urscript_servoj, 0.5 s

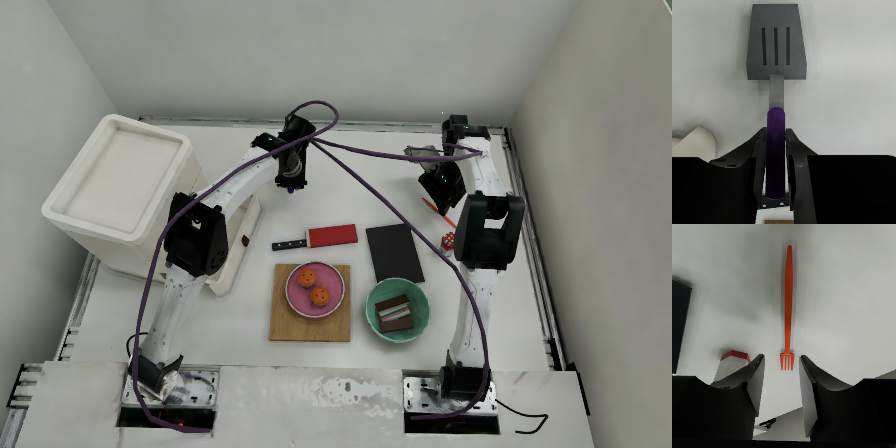R joints -1 138 122 -71 -2 -42, 454 -335 65, 3 2 -100, 65 -76 1, 31. L joints -28 142 128 -50 -14 -24, 504 73 69, 48 1 -88, 0 -100 -2, 16. Camera -89 -42 963, 47 0 -88, 3 -100 2
servoj([-0.0170, 2.4102, 2.1266, -1.2423, -0.0283, -0.7313]) # right
rq_move(167) # right
servoj([-0.4818, 2.4756, 2.2325, -0.8809, -0.2411, -0.4140]) # left
rq_move(210) # left

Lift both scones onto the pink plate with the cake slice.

rq_move(166) # right
servoj([-0.4779, 2.5079, 2.1281, -0.6699, -0.2837, -0.4472]) # left
rq_move(255) # left
